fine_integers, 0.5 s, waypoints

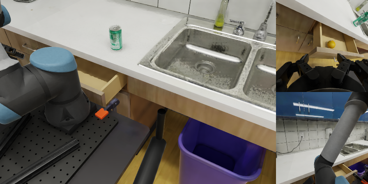R 123 412 -1, 60 -43 -68, -3 -86 52, 84. Camera -345 -482 586, 63 37 -68, 51 -86 0
12328,41240,-132,24728,1859,8300,8439

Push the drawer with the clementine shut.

12367,41960,-14132,22366,4739,8604,8456
